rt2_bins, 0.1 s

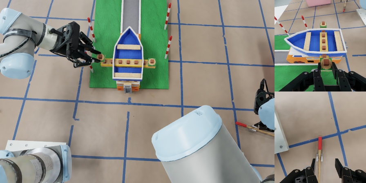R 242 -531 93, 1 0 -100, 96 -27 1, 50. L 421 123 218, 12 -68 -72, -99 -3 -15, 31. Camera -4 -44 900, 39 1 -92, 5 -100 1

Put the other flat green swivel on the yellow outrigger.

0 127 127 127 128 127 127 108 128 127 127 126 128 127 255
